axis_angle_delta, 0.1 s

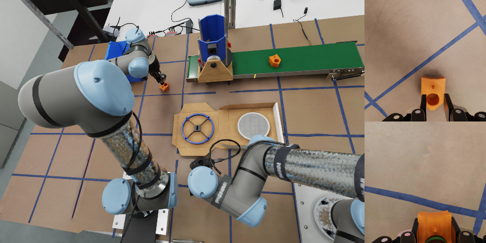R 55 72 57, 0 -1 -100, 24 -97 1, 39. L 594 358 73, 0 0 -100, 59 81 0, 25. Camera -2 2 859, 40 24 -89, 9 -97 -22

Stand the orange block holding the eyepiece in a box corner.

right position: 0.0 0.1 2.5; rotation: 0.84 -0.53 -0.12 0.3; gripper: 0.0
left position: 0.0 0.0 0.0; gripper: 2.4
